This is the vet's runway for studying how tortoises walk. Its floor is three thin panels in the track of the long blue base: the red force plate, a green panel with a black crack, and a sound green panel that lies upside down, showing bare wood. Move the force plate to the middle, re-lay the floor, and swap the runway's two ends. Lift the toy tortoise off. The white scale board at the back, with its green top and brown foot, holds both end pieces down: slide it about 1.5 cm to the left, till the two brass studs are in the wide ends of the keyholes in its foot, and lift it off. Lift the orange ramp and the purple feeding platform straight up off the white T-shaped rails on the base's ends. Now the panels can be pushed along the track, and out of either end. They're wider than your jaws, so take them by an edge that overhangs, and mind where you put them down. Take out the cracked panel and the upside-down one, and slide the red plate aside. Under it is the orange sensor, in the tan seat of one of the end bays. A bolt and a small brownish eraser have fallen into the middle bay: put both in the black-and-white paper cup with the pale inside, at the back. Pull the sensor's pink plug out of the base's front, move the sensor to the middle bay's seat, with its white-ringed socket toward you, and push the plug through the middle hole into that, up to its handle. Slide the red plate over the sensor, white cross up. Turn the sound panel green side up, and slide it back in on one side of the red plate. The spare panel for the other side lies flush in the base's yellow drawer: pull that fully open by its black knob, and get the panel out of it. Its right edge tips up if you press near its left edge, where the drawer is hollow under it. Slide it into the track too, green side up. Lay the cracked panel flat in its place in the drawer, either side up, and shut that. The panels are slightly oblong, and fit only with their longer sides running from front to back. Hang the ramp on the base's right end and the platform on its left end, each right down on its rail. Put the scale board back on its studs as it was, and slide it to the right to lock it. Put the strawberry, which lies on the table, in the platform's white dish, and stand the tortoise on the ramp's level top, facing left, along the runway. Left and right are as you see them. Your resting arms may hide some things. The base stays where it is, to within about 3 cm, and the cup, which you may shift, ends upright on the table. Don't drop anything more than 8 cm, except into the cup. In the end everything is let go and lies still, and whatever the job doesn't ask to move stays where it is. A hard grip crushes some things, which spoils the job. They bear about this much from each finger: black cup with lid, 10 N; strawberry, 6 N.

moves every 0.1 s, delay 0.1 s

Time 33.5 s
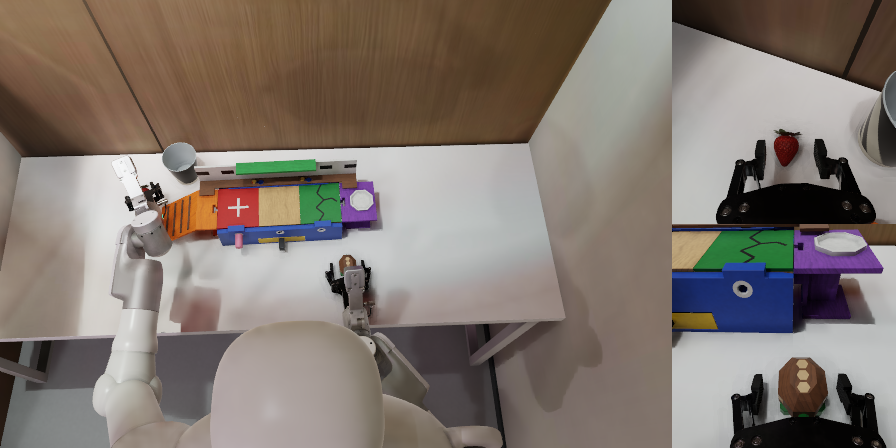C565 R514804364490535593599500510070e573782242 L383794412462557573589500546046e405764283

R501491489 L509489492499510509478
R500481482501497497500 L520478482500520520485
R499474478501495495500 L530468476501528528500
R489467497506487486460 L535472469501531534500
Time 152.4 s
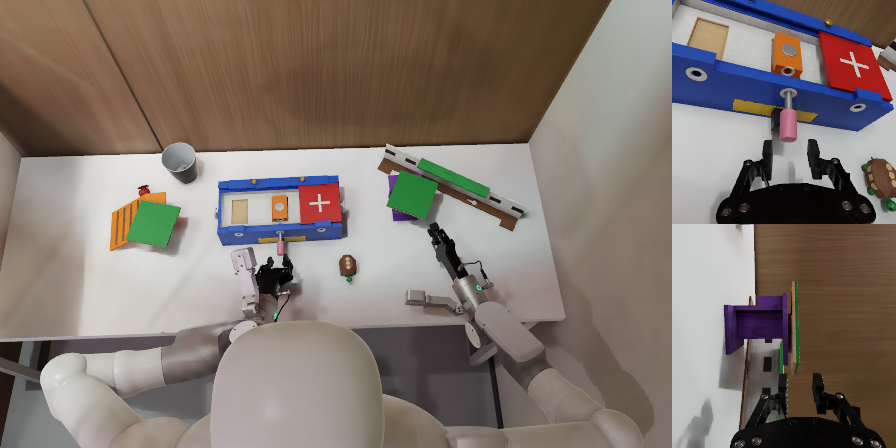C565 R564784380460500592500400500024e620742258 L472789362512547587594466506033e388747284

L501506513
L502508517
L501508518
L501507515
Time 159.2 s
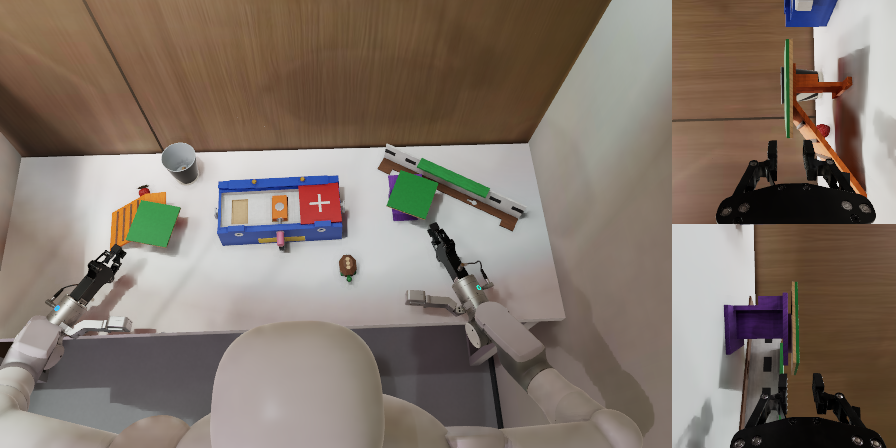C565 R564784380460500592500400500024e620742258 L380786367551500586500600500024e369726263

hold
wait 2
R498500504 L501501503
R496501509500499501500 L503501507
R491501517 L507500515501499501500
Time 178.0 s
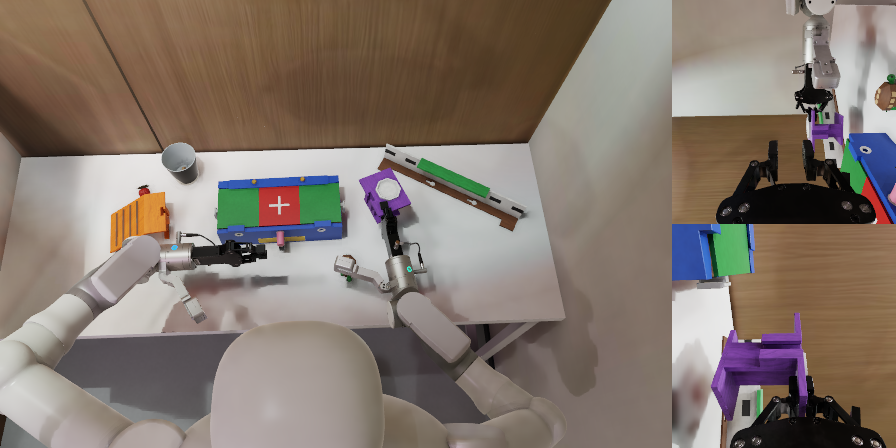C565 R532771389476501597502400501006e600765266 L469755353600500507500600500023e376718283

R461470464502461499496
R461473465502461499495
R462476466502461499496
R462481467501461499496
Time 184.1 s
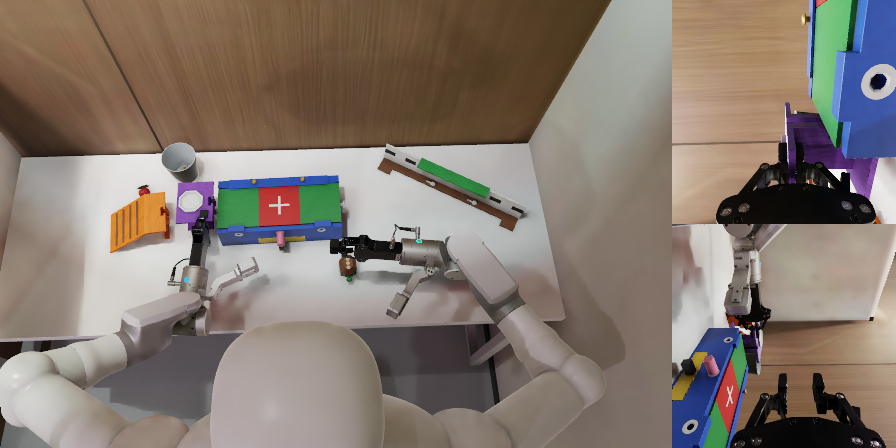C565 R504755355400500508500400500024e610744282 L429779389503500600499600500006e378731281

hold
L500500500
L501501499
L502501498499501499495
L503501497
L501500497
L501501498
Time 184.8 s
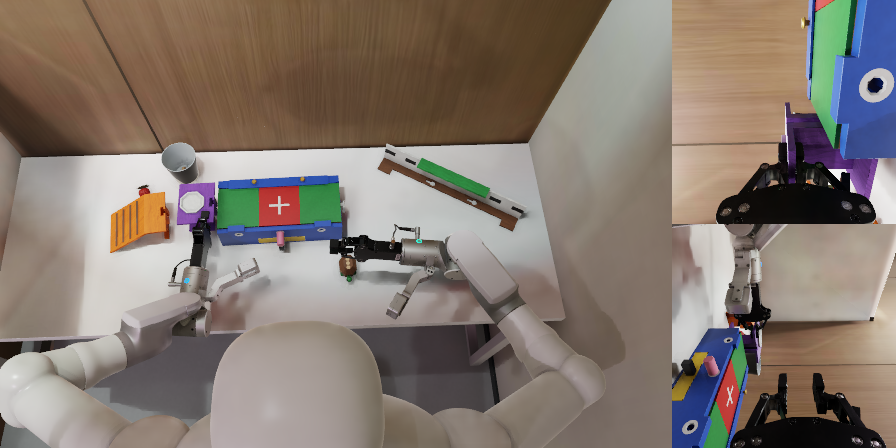C565 R504755355400500508500400500024e610744282 L430779388504500600501600500006e378731280

L500502499
L500503499
L500504499
L500506500
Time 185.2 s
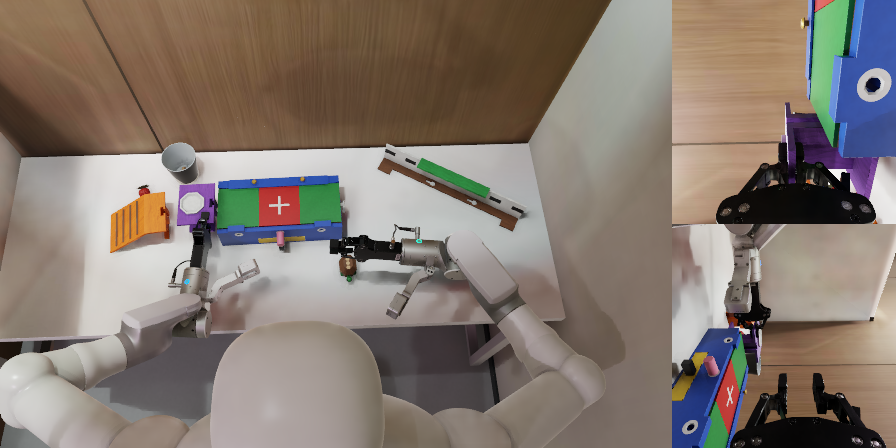C565 R504755355400500508500400500024e610744282 L429780387504500600501600500006e378732280

L501508500
L501508500
L501509500
L500510500
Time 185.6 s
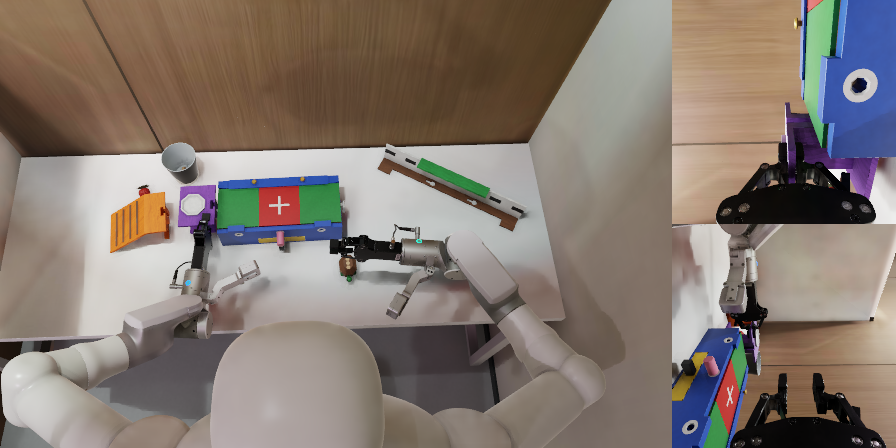C565 R504755355400500508500400500024e610744282 L430782388504500600500600500006e378733281

L500510500
L501510500
L501508500
L500508499
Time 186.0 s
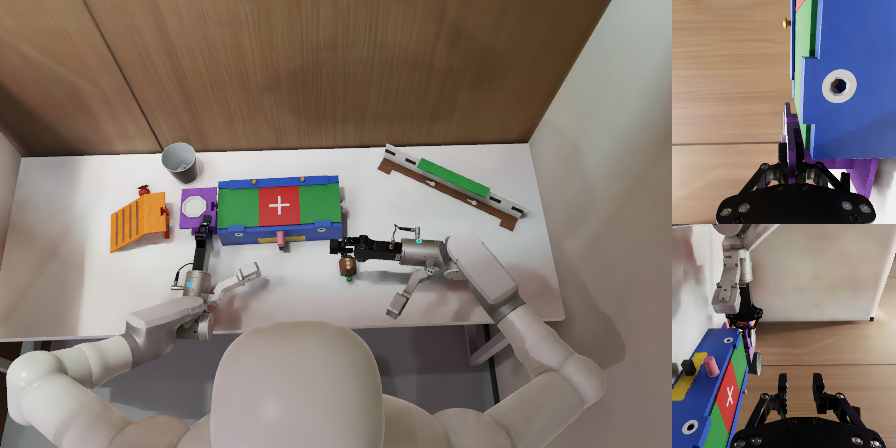C565 R504755355400500508500400500024e610744282 L430785388504500600500600500006e379734281

L500508499
L500507500
L500506500
L501505500
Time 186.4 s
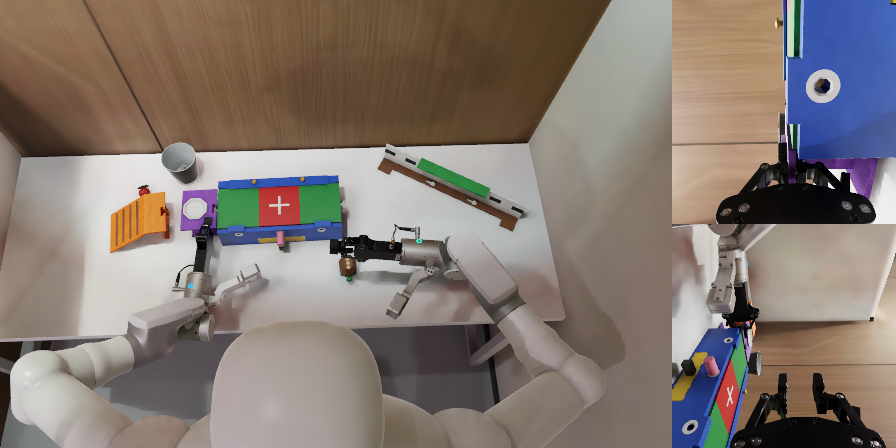C565 R504755355400500508500400500024e610744282 L430787388504500600500600500006e380736282

L501503499
hold
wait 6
R508501498500498500500 L500501500499500500519
R516501496500496500500 L500501500500500500519
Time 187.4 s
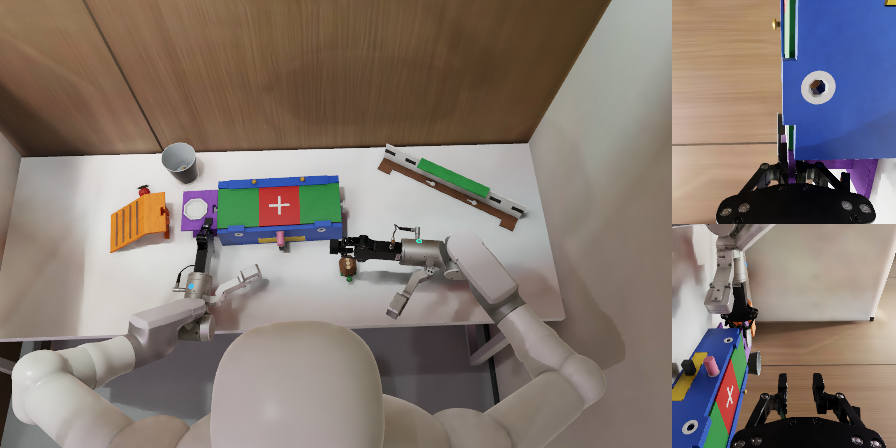C565 R504755354400500507500400500024e610744282 L430788388504500600500600500007e380736282

R522501498500496500500 L499500496500500500515
R522500499500496500500 L498499491
R514500501 L493499482500498500500
R506499502e503490504 L489499475500495500500
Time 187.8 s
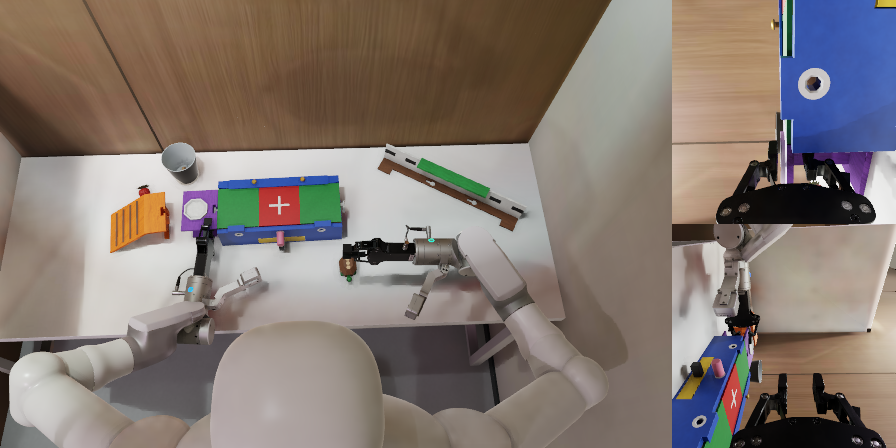C565 R511755353400500501500400500024e610743282 L429788385504501600501600499023e379736280

Re504488504 L473500478500487500500
L459499483500480500500
L451499489501477500500
L449499492501476500500
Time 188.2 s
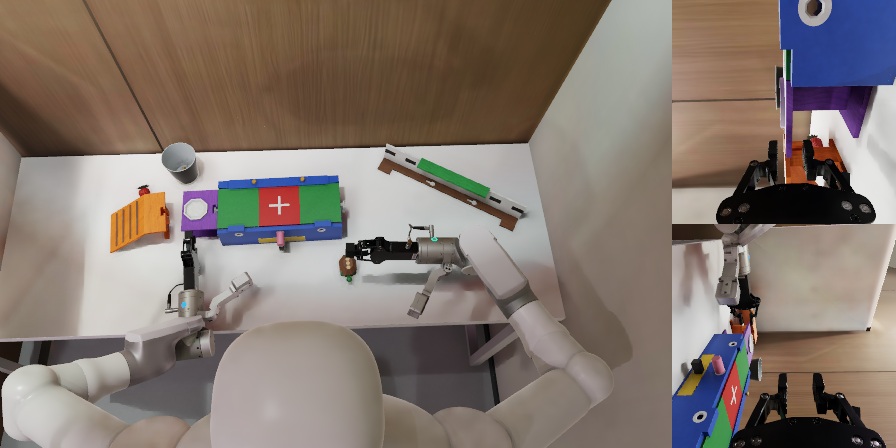C565 R512755353400500501500400500024e612740283 L417788377482501598500600500023e377738276

L462500496500481501500
Re501491504 L478499498500488500500
Re501492504 L490499500501495500500e502509494
L496499501e501506494
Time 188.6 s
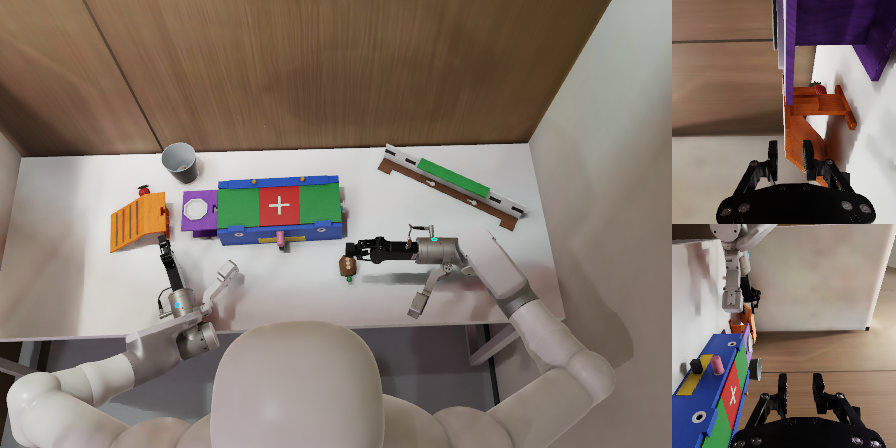C565 R512755353400500501500400500024e612739283 L403788375461500592500600500023e378742274

hold
hold
L500498501
L500498501
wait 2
L498499505
L497499510500499500500
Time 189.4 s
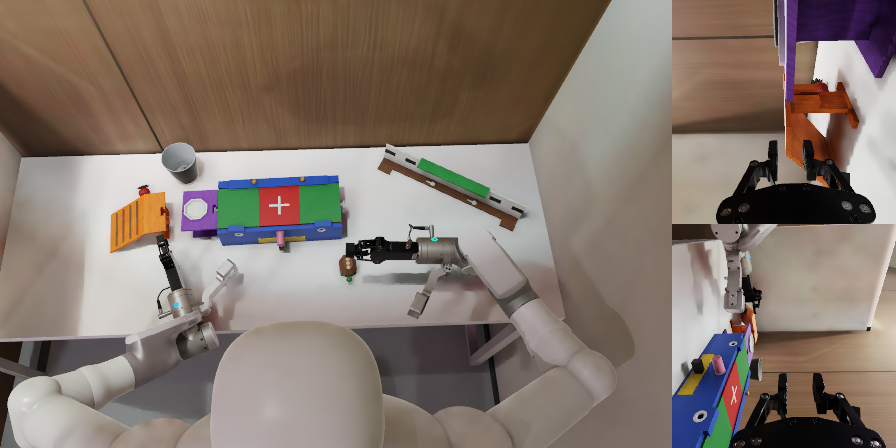C565 R512755353400500501500400500024e612738283 L402788375460500592500600500024e379743273

L493498518
L491498523500498499500
L490497522
L492498520
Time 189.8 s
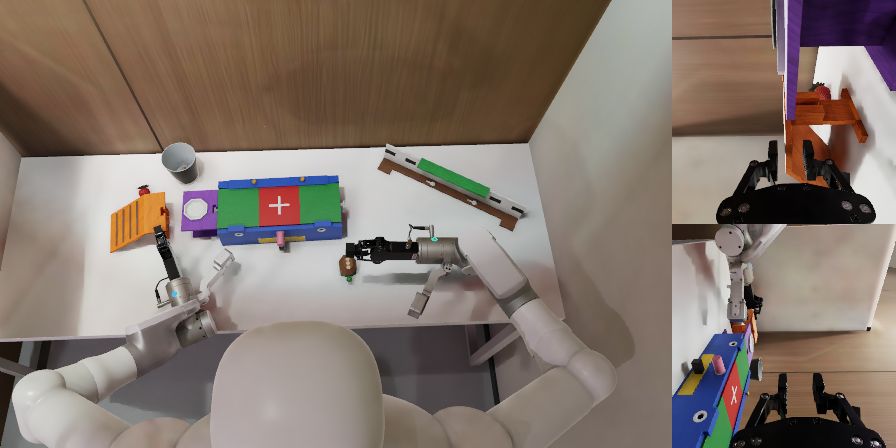C565 R512755353400500501500400500024e612738283 L400788381458501591500600499024e380743275

L494498514
L496498509e502503501
L498499504500500500476e501503498
L498501501500500500476
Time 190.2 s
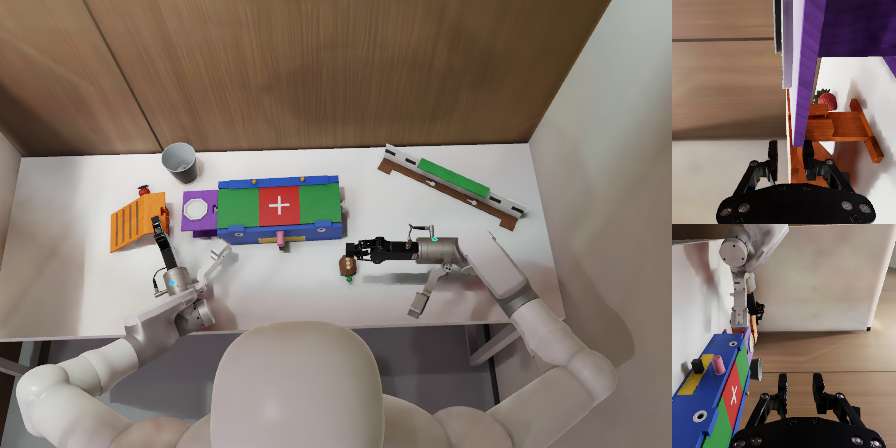C565 R512755353400500501500400500024e612738283 L398787386458500591500600500019e381743277

L500500500500500500487
L500500500500500500495
L500500500500500500495
L500500500500500500495
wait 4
L500495500
L500490500
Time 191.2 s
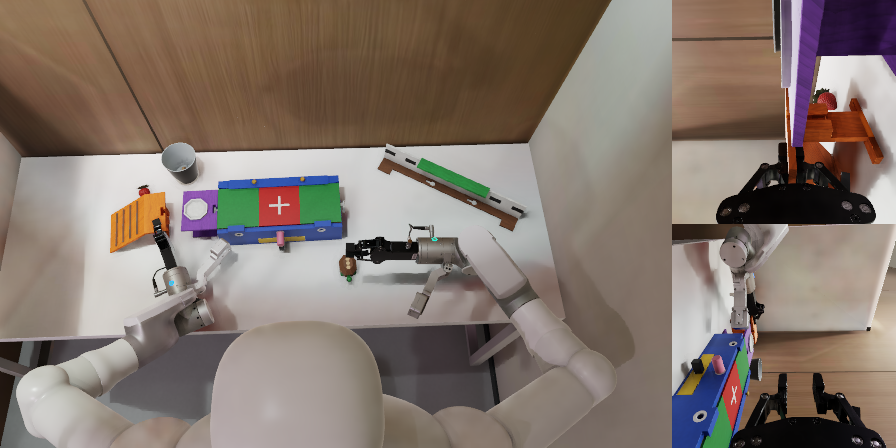C565 R512755353400500501500400500024e612738283 L398788386458501591500600499006e381743277

L503475497
L507464493
L516452487
L521447482
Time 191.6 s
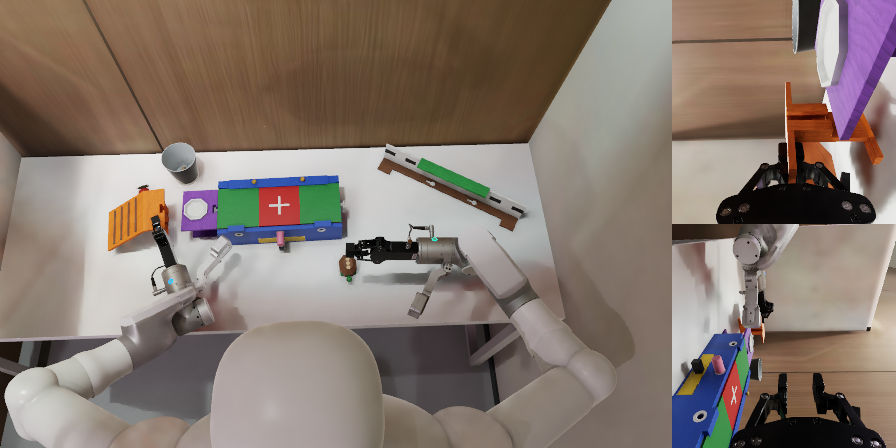C565 R512755353400500501500400500024e612738283 L400778384458501591500600498006e378739275

L531449481502507499495
L537455481502513499495
L545466481501524500495
L553473481501533501495
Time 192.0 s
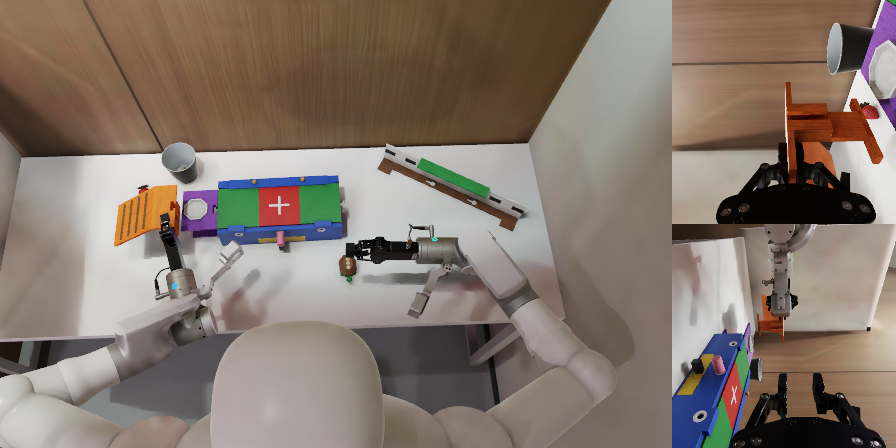C565 R512755353400500501500400500024e612738283 L414760376471501596501600499006e373731270

L553479480500536501495
L553480480500536501495
L552484482501537501495
L551488484501537500495
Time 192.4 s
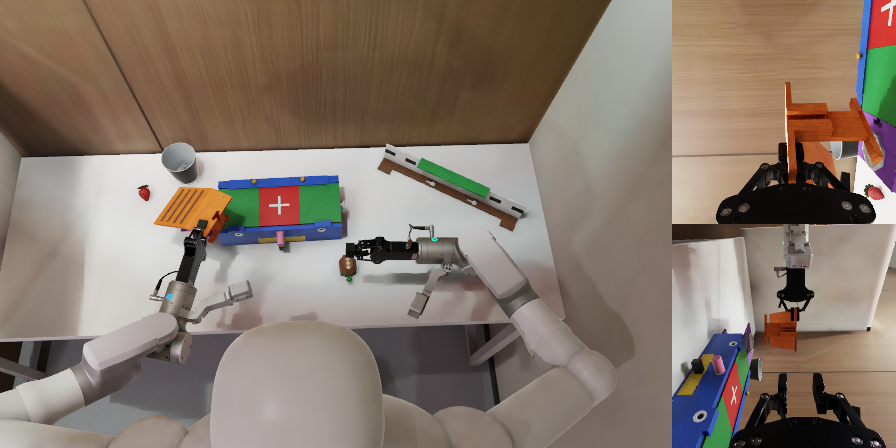C565 R512755353400500501500400500024e612738283 L439752368525501597501600499006e367718259

L549497487501536501495
L551502489501537501495
L553505490501538500495
L553505491501538500495
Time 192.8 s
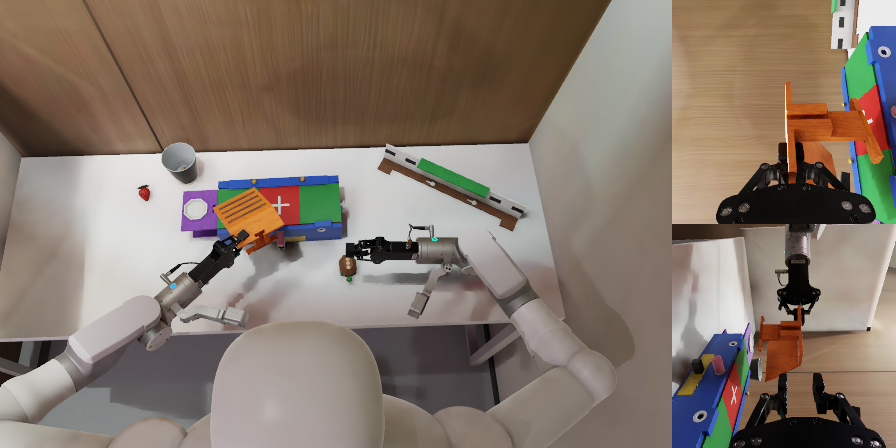C565 R512755353400500501500400500024e612738283 L462752361573501568500600499006e368716261

L551505492501537500495
L550504493502535500495e531503564
L537503496501525500495e528500549
L524503498501516501495
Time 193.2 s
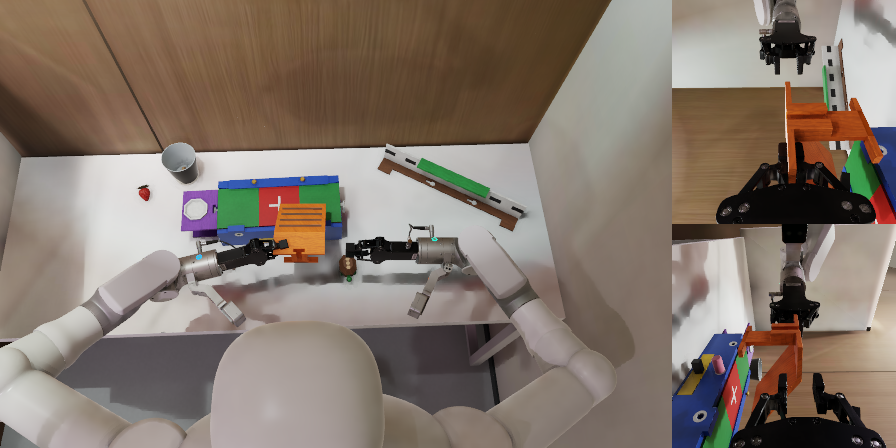C565 R512755353400500501500400500024e612738283 L483755356597499523501600500006e376719282

L509501500501507500495
L503499502
hold
hold
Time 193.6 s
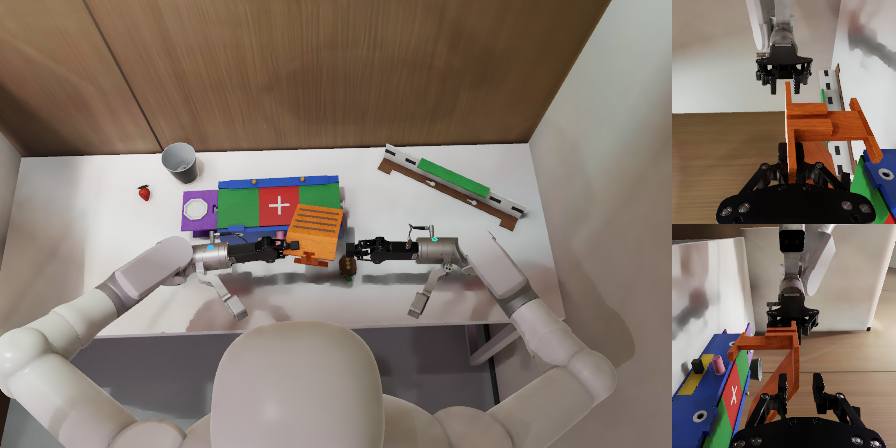C565 R512755353400500501500400500024e612738283 L487755356599500514500600500006e380719289

hold
hold
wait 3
R495500500
R489500500
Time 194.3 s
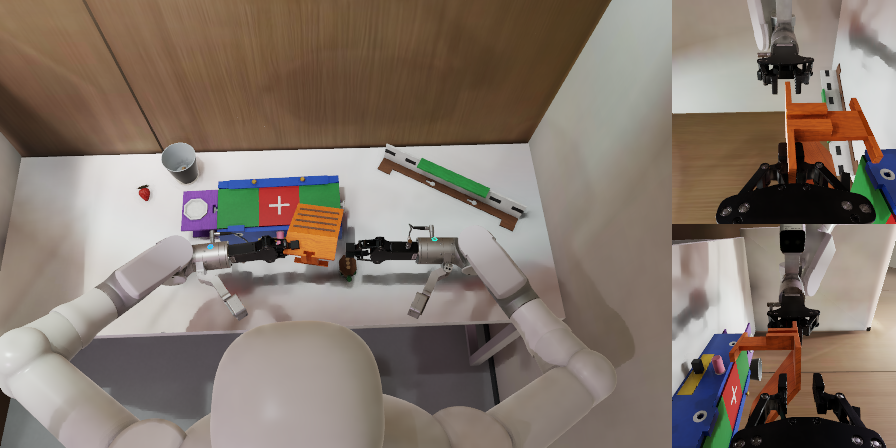C565 R512755353400500501500400500024e612738284 L487755356599500513500600500006e380719289

R479500499501501500500
R473500499501502500500
R474499497
R478499498e495497509
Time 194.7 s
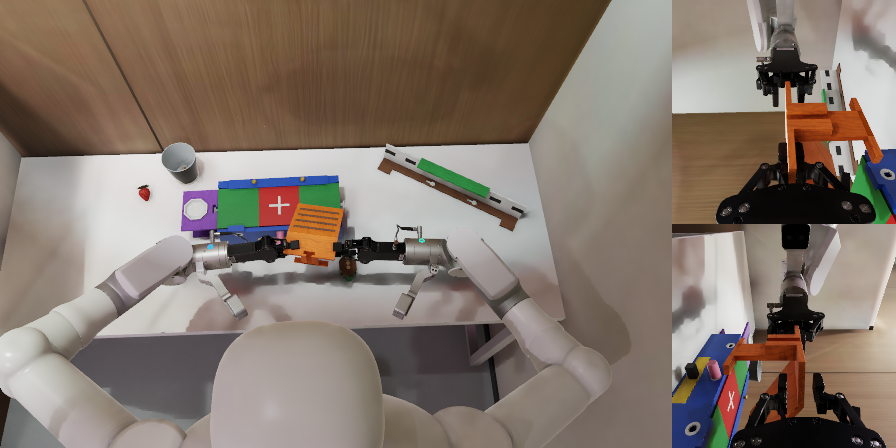C565 R504755353400501503499400499024e611739285 L487755356599500513500600500006e380719289

R485499500e497496508
R490499499
R495499500500500500476
R497500500500500500476
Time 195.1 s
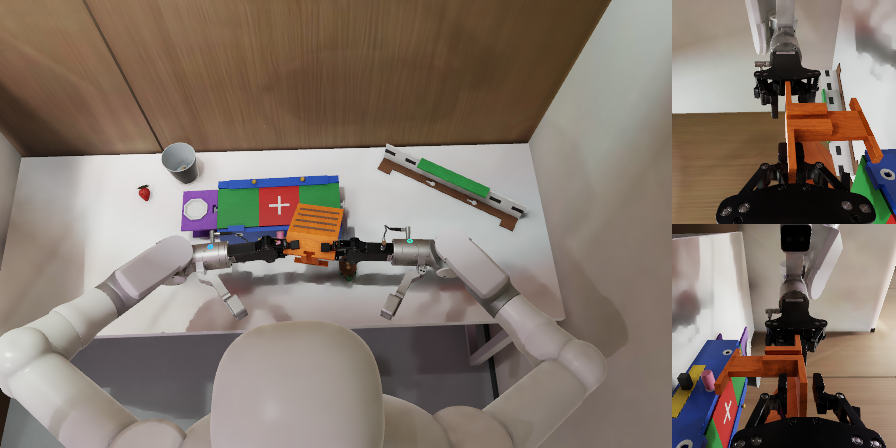C565 R499755353400500503499400499019e609738287 L487755356599500513500600500006e380719289

R499500500500500500486
hold
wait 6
L500500500500500500519
L500500500500500500519
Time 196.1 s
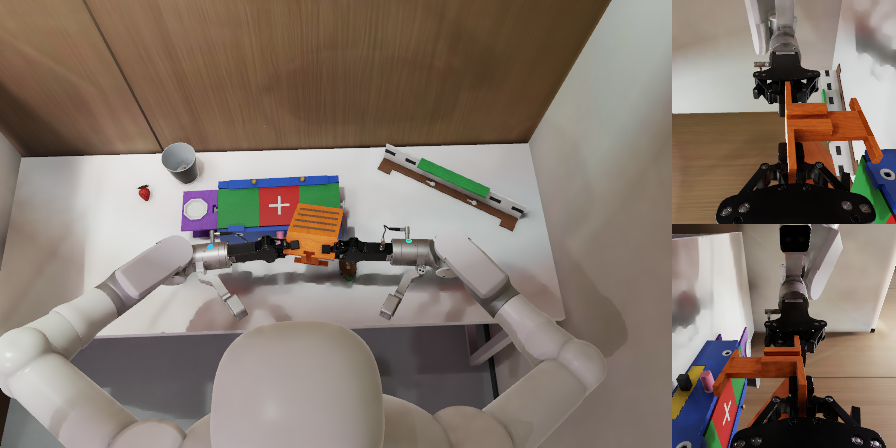C565 R499755353400500503500400499006e609738288 L487755356599500513500600500007e380719289

L500500500500500500515
L500501499
hold
hold
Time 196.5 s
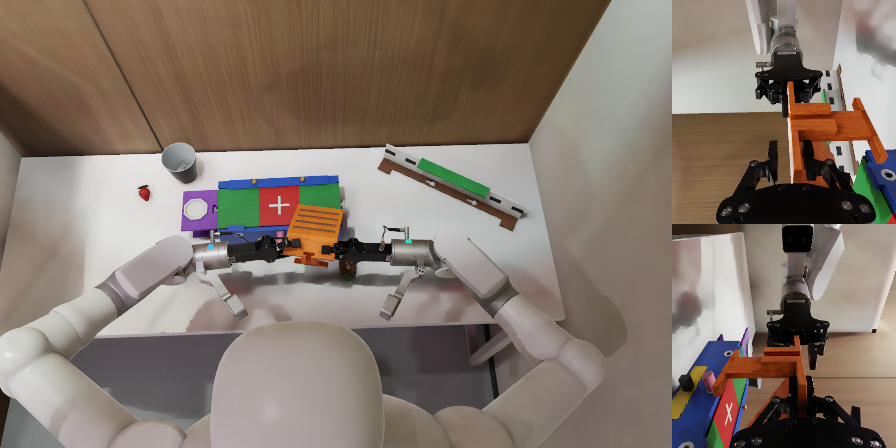C565 R499756353400501503499400500006e609738287 L487755356599499513501600501023e380719289

hold
L494501500
L489501499
R506499504500504500496 L475501501496498501500
R513500508500508500495 L465501502493497501500
R531502518500516500496 L456500516482492499477
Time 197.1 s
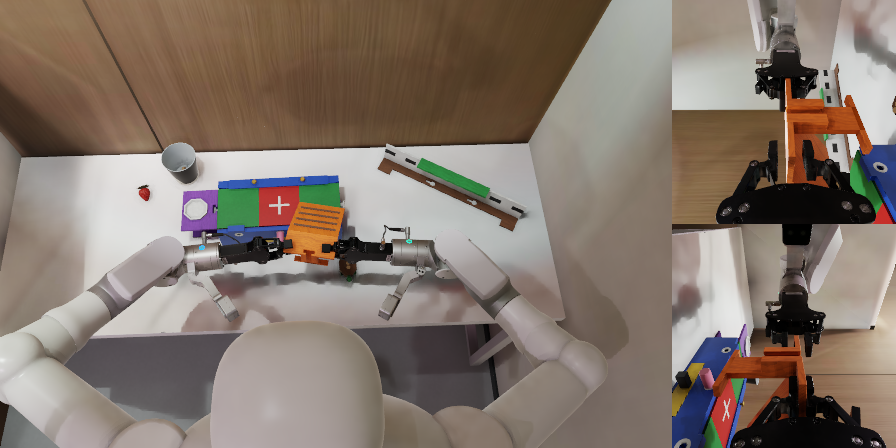C565 R500755354400500507500400499006e611738286 L481755355599500514500600497023e378718286

R543503525500523500495 L452500527471487498477
R547506530499528500495 L450499535465484497487
R543509531499530500496 L449498537462483495500
R534516533499533500496 L447498540460481491500
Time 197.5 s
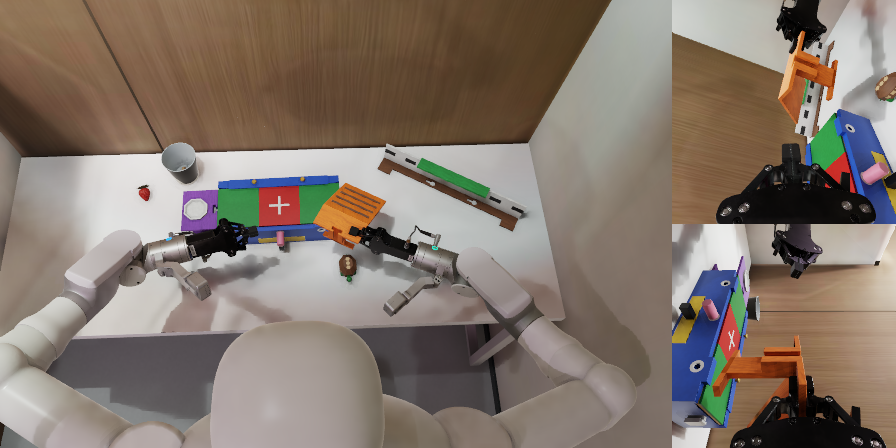C565 R516756366409500541500400499006e617734276 L463754366595505531509590458000e375713281

R526521534499535501495 L443498543456478488500
R512528531498535501496 L438498546453476484500
R501532531498535501495 L435496547452474480500e495496489
R484535528498532502495 L436495545453473477500e495500490
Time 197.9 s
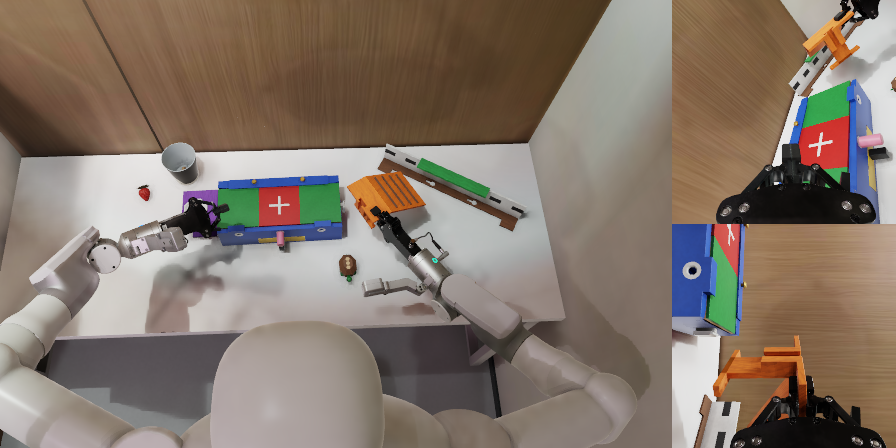C565 R527764383443499582499400498006e616739274 L445755381585513551535557426000e374708280

R474538527499530501495 L441492541458474475500
R471532519499521501495 L462494527475483483500
R473525512499514501495 L478496517487490491500
R485514506499507500495 L491498508494496496500
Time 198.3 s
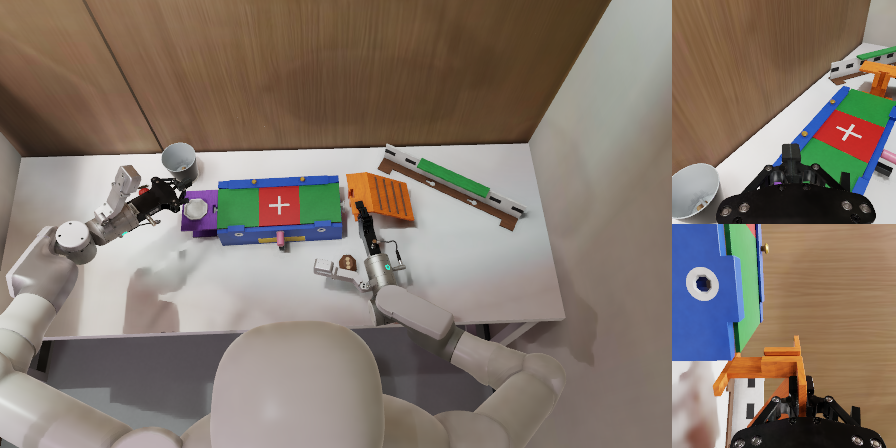C565 R519776393479499598500400499006e598757284 L425753395572520567568504426000e373707278

R489508500 L498498502
R498504500
R499503500
hold
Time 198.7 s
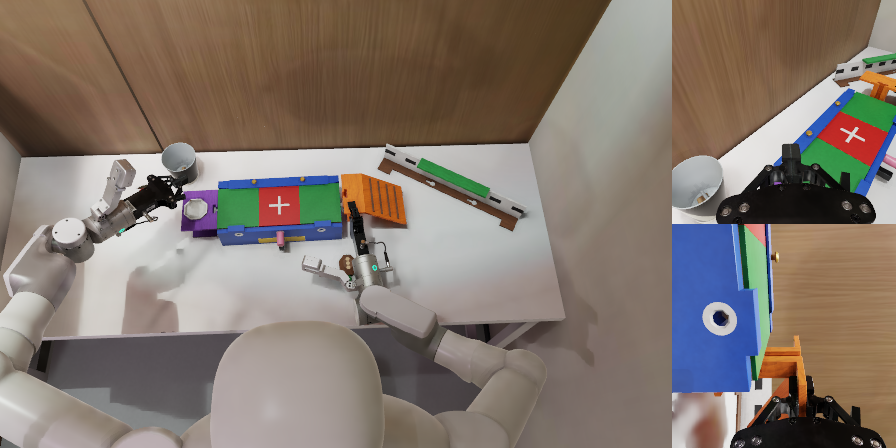C565 R516779394482500598501400500006e592760286 L424753397571521568569500428000e373707278

hold
hold
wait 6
R499500498
R498500497
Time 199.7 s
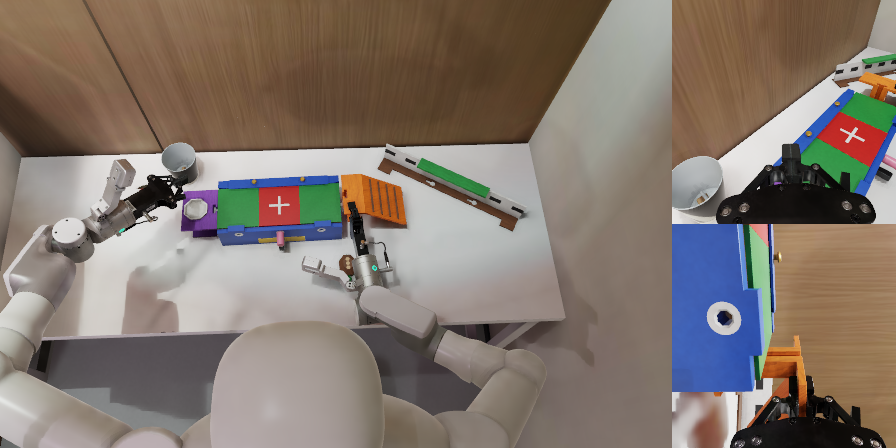C565 R516779394482500598500400500006e592760286 L424753397571521568569500428000e373707278

R497500497
R497500496
R498500497
R498500498
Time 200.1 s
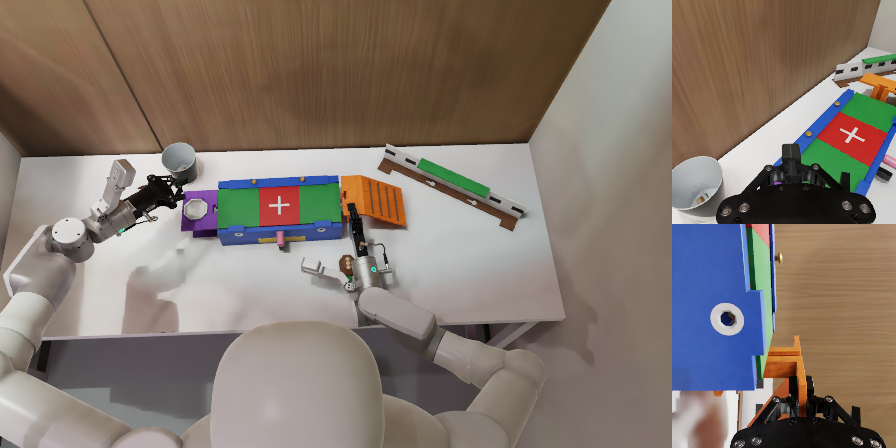C565 R515779393482500598500400500006e592760286 L424753397571521568569500428000e373707278

R499501499
R499501499
R499503499
R499505499
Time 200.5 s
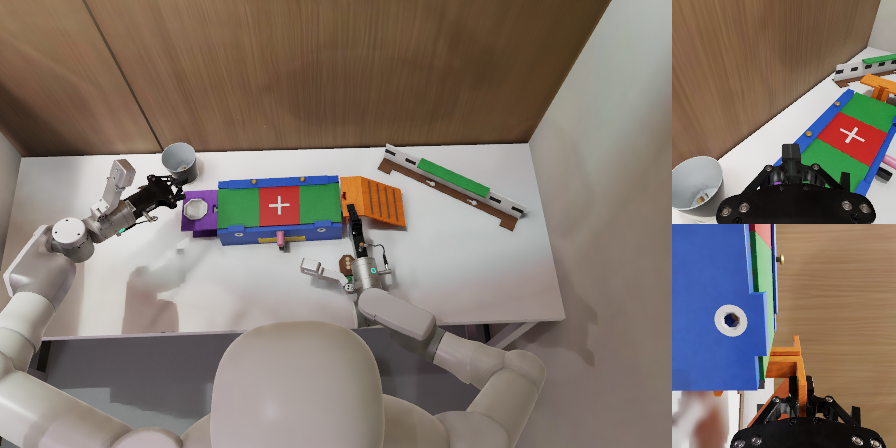C565 R515780392482500598500400500006e592761286 L424753397571521568569500428000e373707278

R499507499
R499507500
R499508500
R499509500
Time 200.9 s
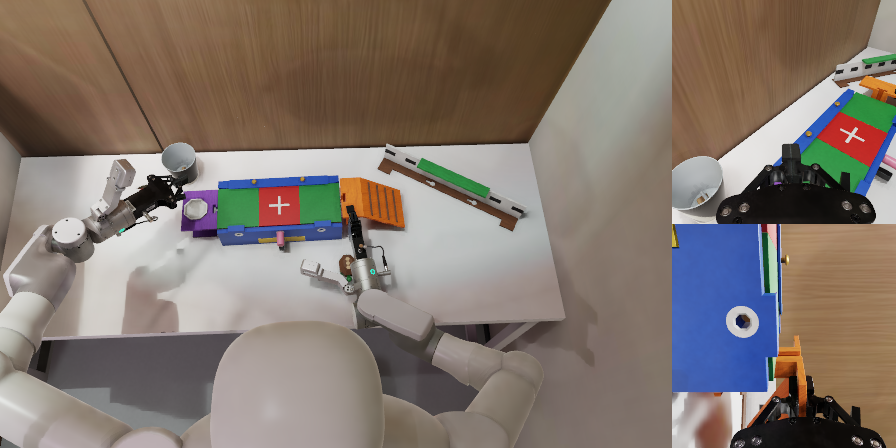C565 R515782392482499598500400499006e591762286 L424753397571521568569500428000e373707278

R499510499e495507495
R500510499e495507495
R500508499
R500508499
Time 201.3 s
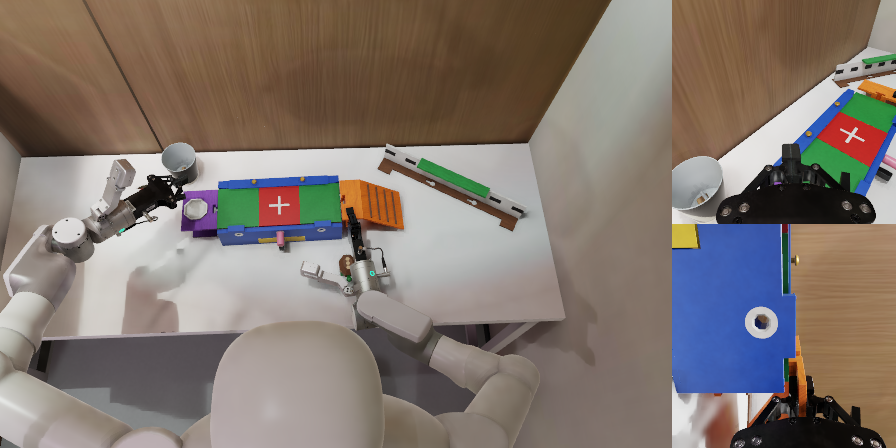C565 R515784393482499598500400499006e590764284 L424753397571521568569500428000e373707278

R499509499
R499508499
R500506499
R500505499
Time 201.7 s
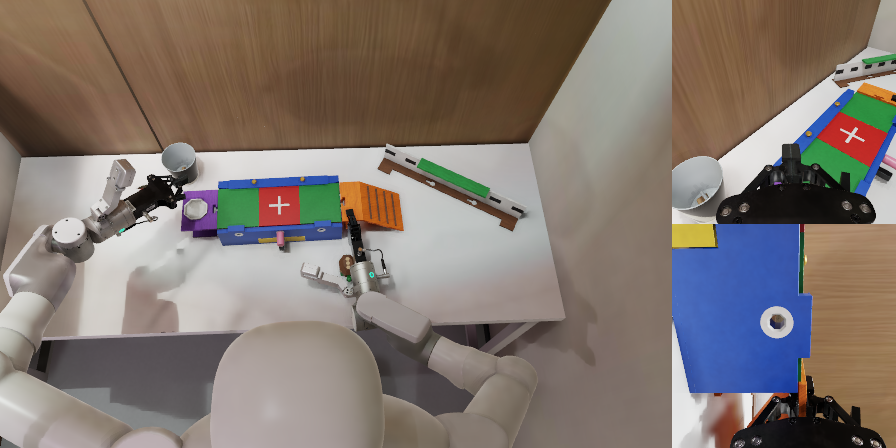C565 R515787393482499598500400499006e589764284 L424753397571521568569500428000e373707278

R500505499
R499504499
R499503499
R500502499
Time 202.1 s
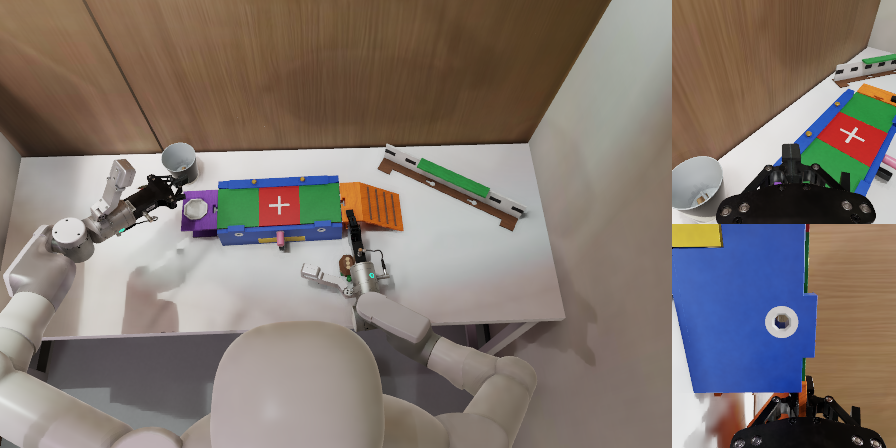C565 R515787393482499598500400499006e589765284 L424753397571521568569500428000e373707278

R500502499
R500502499
R500502499
R500502499
hold
hold
R499501499500500499519
R499501499500500499519
R500501500500500500516
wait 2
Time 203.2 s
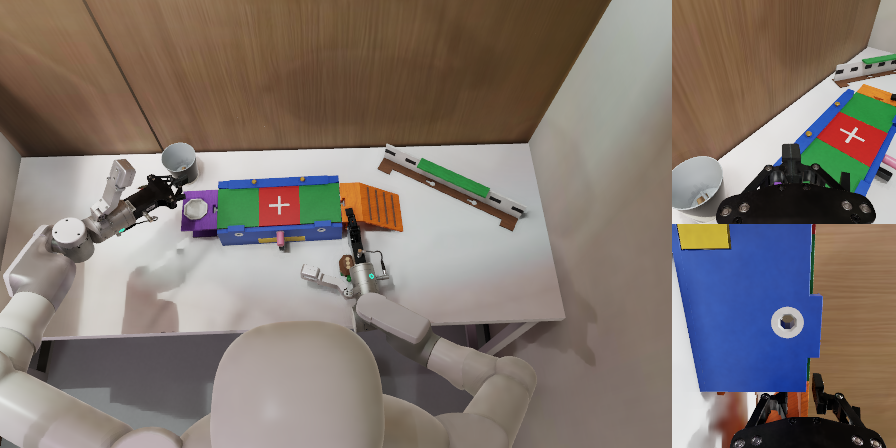C565 R515788392482500598500400500024e589765284 L424753397571521568569500428000e373707278

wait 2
R501499496
R501499490
R509499481
R515499474
